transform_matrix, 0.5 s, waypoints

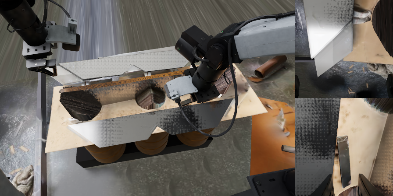R 290 -127 47, 18 6 -98, 97 16 18, 29. L 422 274 156, 18 0 -98, -98 -3 -18, 98. Camera -16 59 532, 55 -7 -83, -16 -99 -2
right matrix: -0.173 0.969 0.178 0.290 0.985 0.164 0.059 -0.127 0.028 0.185 -0.982 0.047; gripper: 0.029
left matrix: 0.027 -0.984 0.178 0.422 -1.000 -0.028 -0.003 0.274 0.008 -0.178 -0.984 0.156; gripper: 0.098

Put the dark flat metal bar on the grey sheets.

right matrix: -0.180 0.978 0.102 0.298 0.984 0.180 0.007 -0.120 -0.012 0.102 -0.995 0.014; gripper: 0.028
left matrix: 0.028 -0.983 0.179 0.422 -1.000 -0.029 -0.002 0.274 0.007 -0.179 -0.984 0.156
